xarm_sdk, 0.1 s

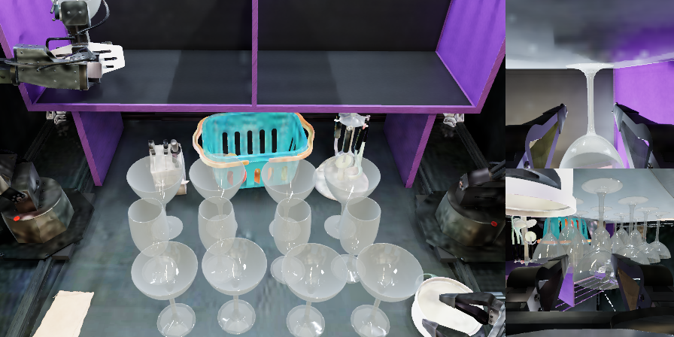R -267 -295 119, 67 70 -25, -73 69 -1, 52. L 245 368 303, 93 26 -26, -27 96 2, 51. Camera -635 2 745, 75 0 -66, 1 -100 1
right.set_servo_cartesian([-267.4, -295.3, 119.3, -177.4, 75.3, -130.8])
right.set_gripper_position(720)
left.set_servo_cartesian([245.1, 367.9, 302.8, 176.0, 75.1, -168.4])
left.set_gripper_position(716)

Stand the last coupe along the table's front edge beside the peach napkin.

right.set_servo_cartesian([-267.7, -295.3, 119.4, -177.4, 75.3, -130.7])
right.set_gripper_position(723)
left.set_servo_cartesian([245.3, 366.7, 304.9, 177.1, 75.2, -167.1])
left.set_gripper_position(718)
